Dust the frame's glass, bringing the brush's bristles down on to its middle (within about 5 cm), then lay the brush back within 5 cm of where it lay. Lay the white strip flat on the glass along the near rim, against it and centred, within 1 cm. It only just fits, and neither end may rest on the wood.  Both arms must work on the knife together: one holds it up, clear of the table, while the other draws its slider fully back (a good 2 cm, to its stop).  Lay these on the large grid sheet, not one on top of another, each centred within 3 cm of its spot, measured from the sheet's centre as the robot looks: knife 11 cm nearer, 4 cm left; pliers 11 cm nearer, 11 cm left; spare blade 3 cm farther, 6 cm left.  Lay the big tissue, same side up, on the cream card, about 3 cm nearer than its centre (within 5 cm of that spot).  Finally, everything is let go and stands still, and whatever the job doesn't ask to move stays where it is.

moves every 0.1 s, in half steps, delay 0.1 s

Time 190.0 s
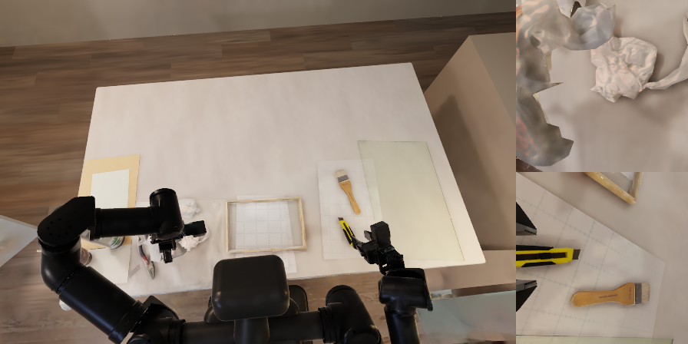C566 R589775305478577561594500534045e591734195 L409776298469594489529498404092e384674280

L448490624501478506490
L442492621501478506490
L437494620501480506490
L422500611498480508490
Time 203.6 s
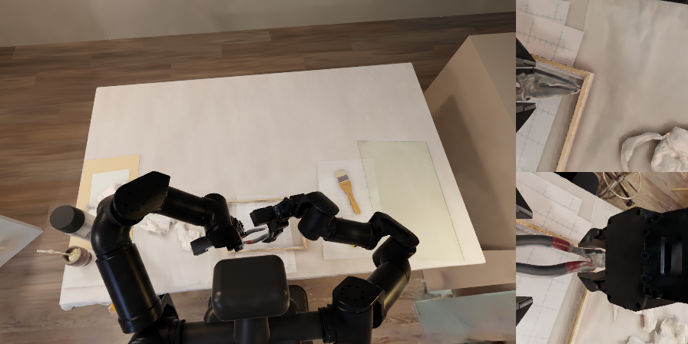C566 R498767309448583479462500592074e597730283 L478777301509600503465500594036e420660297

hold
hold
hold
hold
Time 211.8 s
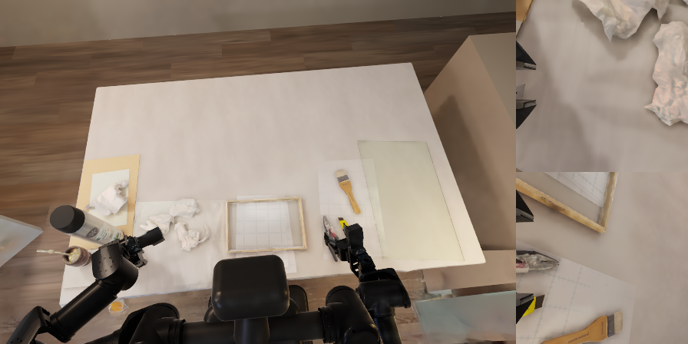C566 R568776311477566571595500531069e586735191 L385784283499600500560501420030e367709214

L465552472500458498500
L491550494500488498500
L502528502
Re512492500 L502510500
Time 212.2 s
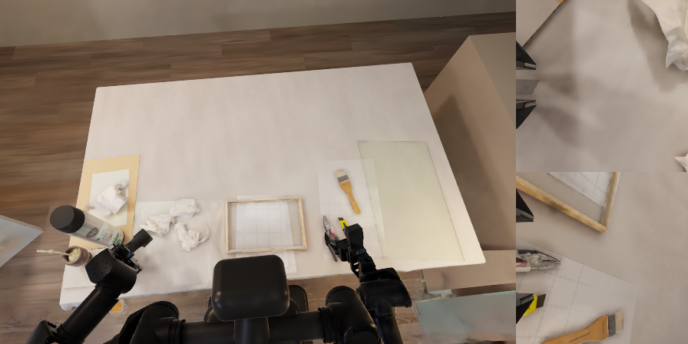C566 R568776311477566571595500531069e587734191 L380793279500600500573499432030e371715208

Re512492500
hold
hold
hold
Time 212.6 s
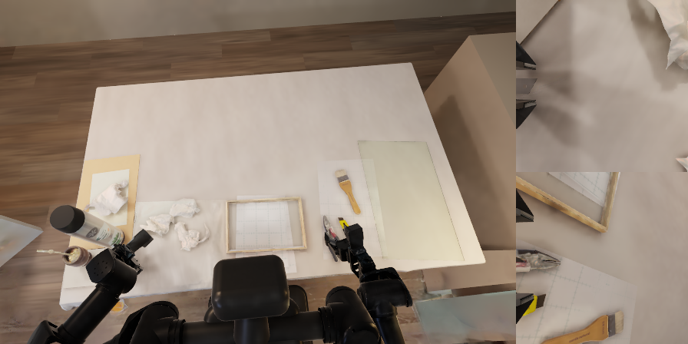C566 R568776311477566571595500531069e588733191 L380793280500600500573500432030e371716208

L500502500
L500504498
L500506498500502500500
L500506498
L500506498500502502500
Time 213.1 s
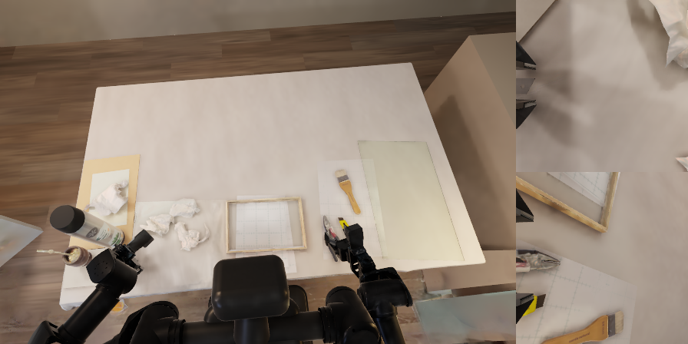C566 R568776311477566571595500531069e588733191 L381794280500600500573500431030e371716208

L500506498
L500504498
L498502500
L498504500
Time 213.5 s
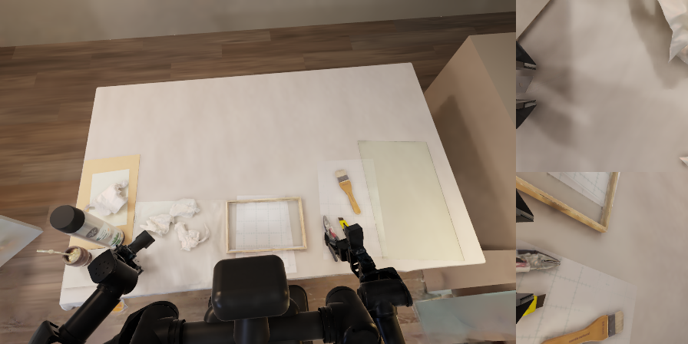C566 R568776311477566571595500531069e588733191 L381795279500600500572500431030e371716208

L498506500
L500506500
L500504500
L500506500
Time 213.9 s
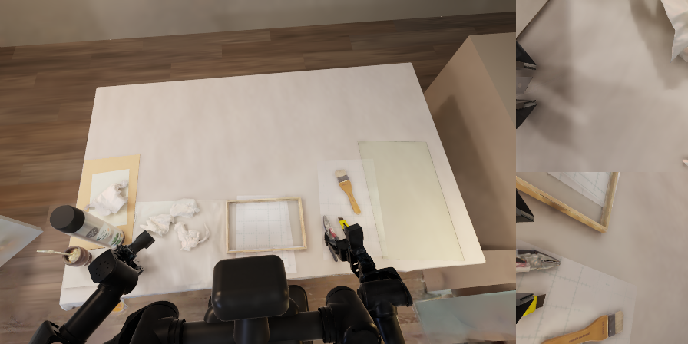C566 R568776311477566571595500531069e588733191 L381795279500600500572500431030e371717208

L500506500
L500506500
L500500500
hold
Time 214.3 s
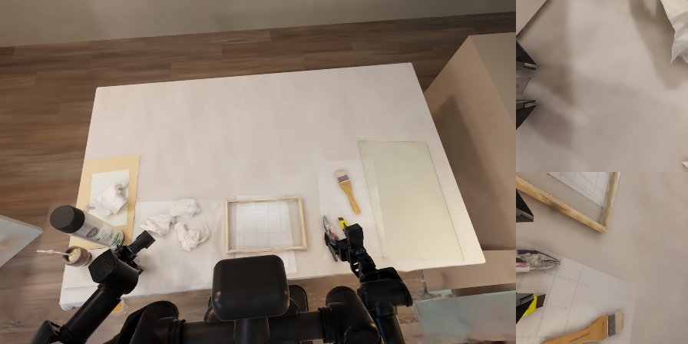C566 R568776311477566571595500531069e588733192 L381796279499600500572501431031e371717209

L500498500
L500496498
hold
hold
L500500500500500500470
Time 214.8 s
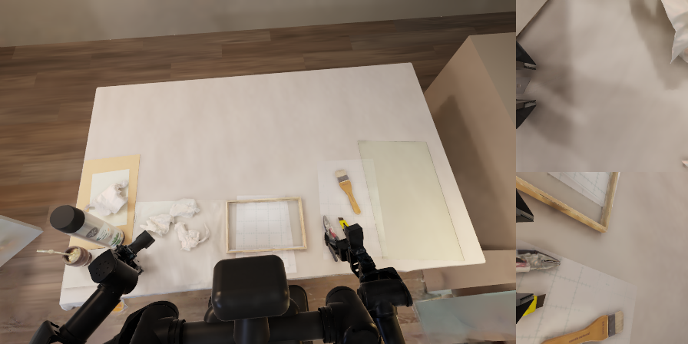C566 R568776311477566571595500531069e588733191 L381796279500600500572500431030e371717208

L500498500500500500470
L500498500500500500480
L500500500500500500484
L500500500500500500484
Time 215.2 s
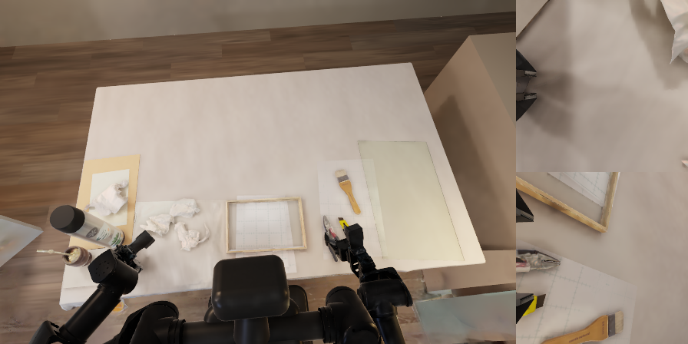C566 R568776311477566571595500531069e590733193 L381795279500600500572500431016e371716208

L500500500500500500484
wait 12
R476498505500486500495 L500480500
R452496513500472500500 L500460500
R416494523500452500486 L505424507502506500490
R390492530502438500488 L510400510502514500490
R373488533504428501481 L534414534502546502490
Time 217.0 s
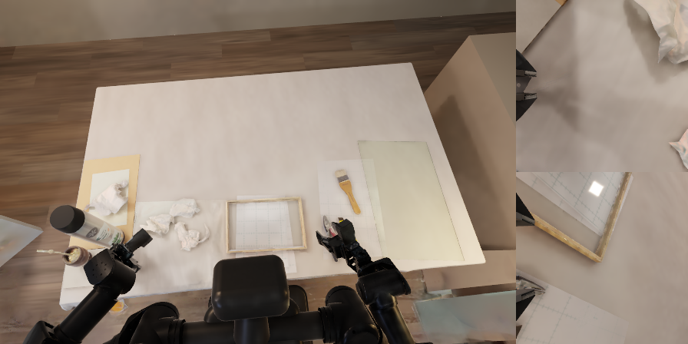C566 R555776313460566563585501553059e598732202 L382785279501600500571499429016e369712209

R367490530504424501486 L559444553502572502490
R367488520504420499485 L574474558500584502490
R367486509504418499491 L574490558500584502490
R371486494504418499492 L572500558500584500490
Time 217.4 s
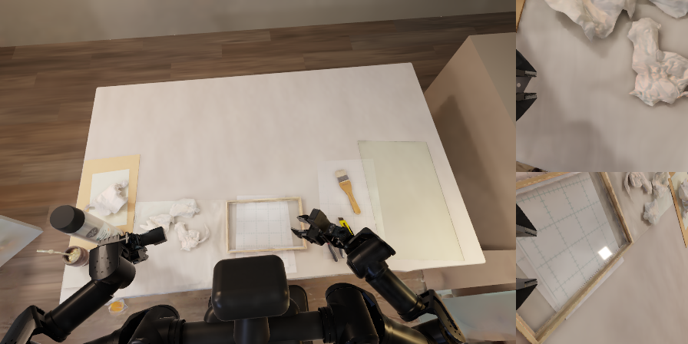C566 R525774316429564528538503592039e612731234 L396774292500600501520501402016e365701220

R373484484506418499495 L570504557500584500490
R375480472506420499500 L570502555500584502490
R374478468506422501500 L571502551500584502490
R399480475504440503500 L572502546500584502490
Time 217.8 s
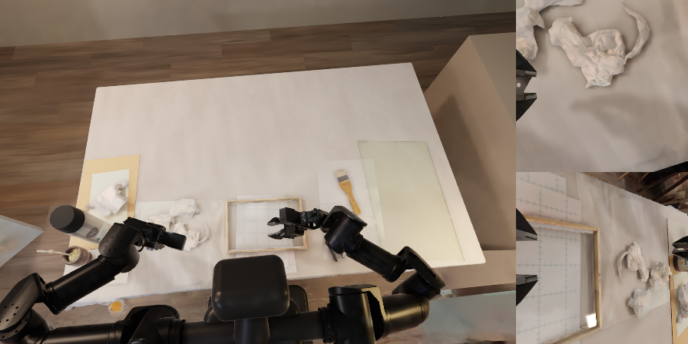C566 R504773309425565491489502599034e608734258 L410775301501600501467501406016e363692236

R424484484504458503500 L572502539500584502490
R460490496504478501500 L575502532500584502490
R484494501502492500500 L576502526502584502490
Re494508499 L580504517500584502490
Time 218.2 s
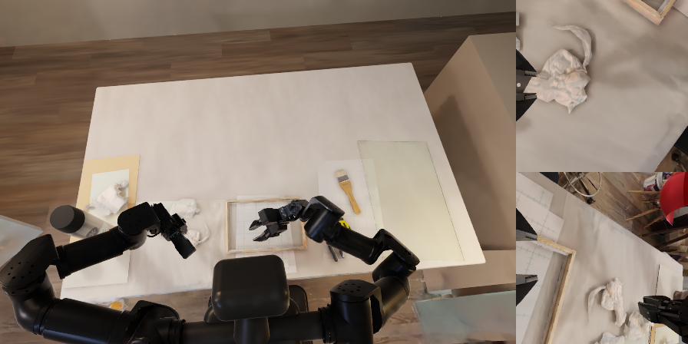C566 R492771306429565473465500594034e599738271 L426775308501600500418501442016e368682257

Re495508495 L583504513500584502490
R496498497 L585502505500584500490
L586502499500584500490
L588502490500584500490
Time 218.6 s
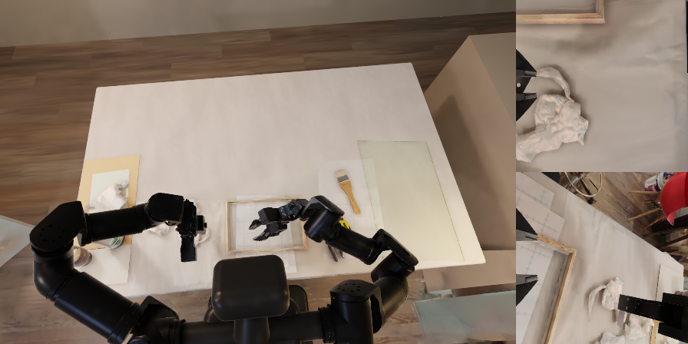C566 R492771306429565473464500593034e598739271 L445776309501600500400501508016e383674279

L591502484500586500490
L592502480500586500490
L594502481502584500490
L592500480500582500490
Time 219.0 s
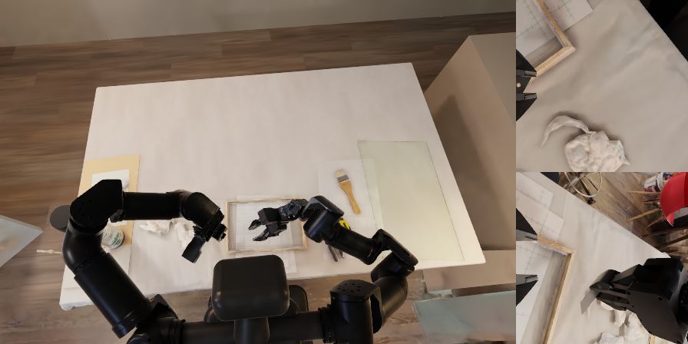C566 R492771306429565473464500593034e598739271 L463777306500600500423500564016e401671293

L592500478500580500490
L575500485500564500490
L560500486500550500490
L531500496500526500490e528516512
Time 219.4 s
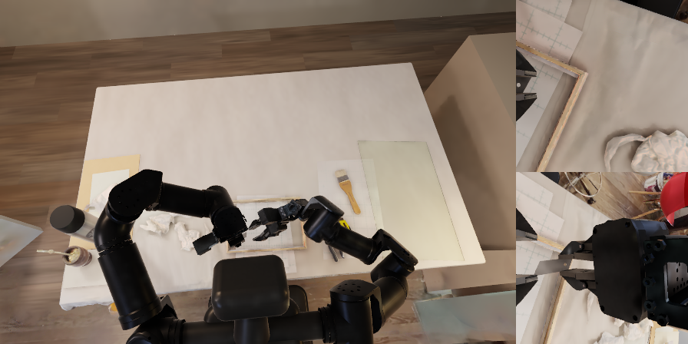C566 R492771306429565473464500593034e598739271 L477777302500600500458500591016e416671300

L513500497500508500490e505516505
hold
hold
hold
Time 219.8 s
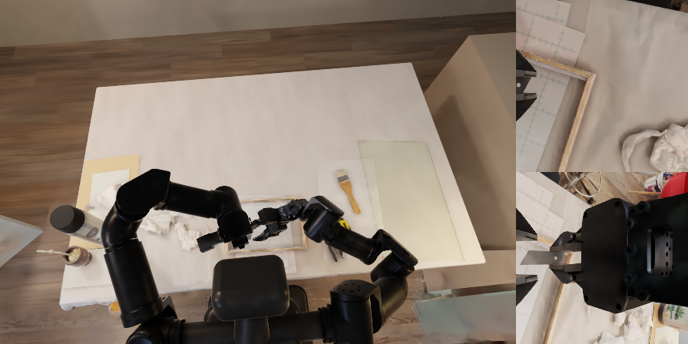C566 R492771306429565473464500593034e597740271 L480777301500600500465500594016e420673302

hold
R493508496
R485516495500502502500
R477524491
R476526489
R478522489
